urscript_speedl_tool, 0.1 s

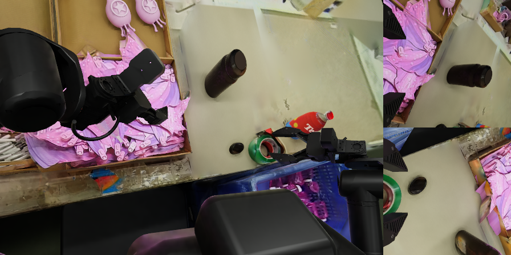R 595 723 162, -50 85 16, 30 -1 95, 69. L 137 602 237, 52 74 41, 62 0 -78, 86. Camera 859, 36 90 24, 93 -37 0

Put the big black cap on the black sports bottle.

speedl(in_tool([0.112, 0.003, 0.164, 0.40, -0.23, -0.77]), a=5) # right
rq_move(92) # right
speedl(in_tool([0.000, 0.000, 0.000, 0.00, 0.00, 0.00]), a=5) # left
rq_move(52) # left
